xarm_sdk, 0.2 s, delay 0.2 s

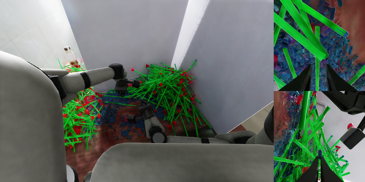R 464 28 96, 96 26 -13, 6 29 96, 3. L 551 153 61, -2 -1 -100, -100 3 2, 21. Base. Camera 61 59 594, 70 0 -72, 1 -100 0
right.set_servo_cartesian([463.7, 28.0, 96.3, 98.0, 15.2, 107.1])
right.set_gripper_position(28)
left.set_servo_cartesian([551.0, 153.2, 60.9, 178.7, -0.4, -91.8])
left.set_gripper_position(197)
base.move(0.0, 0.0, 0.0)

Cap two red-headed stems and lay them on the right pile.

right.set_servo_cartesian([463.5, 28.2, 96.2, 97.9, 15.2, 107.0])
right.set_gripper_position(0)
left.set_servo_cartesian([550.5, 150.5, 52.9, 178.8, -0.4, -91.8])
left.set_gripper_position(203)
